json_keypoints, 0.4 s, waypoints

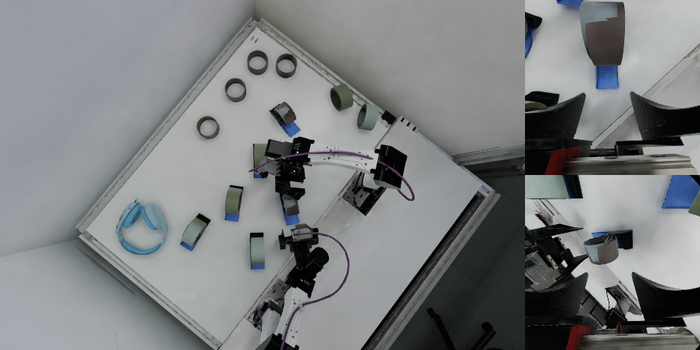R 214 -108 129, -22 52 -82, 51 -65 -55, 91. L 108 12 52, 62 -53 -57, -65 -76 1, 91. Camera 292 -6 1184, 4 -6 -100, -78 -62 1
{"right": {"points": [240.6, -170.7, 227.3, 185.5, -71.6, 159.3, 242.5, -144.3, 97.8]}, "left": {"points": [33.7, 76.1, 120.7, 72.6, -30.4, 52.6, 144.2, 54.2, 51.5]}}

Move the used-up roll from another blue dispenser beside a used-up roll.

{"right": {"points": [238.3, -163.6, 203.8, 167.5, -64.9, 151.2, 232.0, -120.5, 78.8]}, "left": {"points": [32.6, 76.8, 118.7, 71.0, -29.1, 49.5, 143.1, 55.7, 49.3]}}
